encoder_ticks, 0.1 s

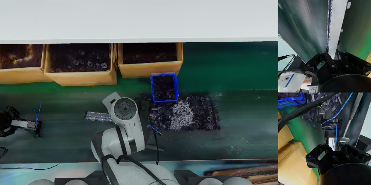R joints -75 -23 127 -134 45 148 -66, 340 103 90, 1 13 -99, -99 12 0, 33. L joints -78 -31 126 -138 27 140 128, 328 578 33, -4 -28 -96, 98 -17 1, 33. Camera 241 17 1059, 22 0 -98, -1 -100 0
1192,1781,3492,519,2559,3730,1303,33,1165,1695,3483,475,2351,3640,3502,33

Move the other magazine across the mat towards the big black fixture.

1165,1727,3521,591,2573,3699,1329,0,1165,1695,3483,475,2351,3640,3502,0
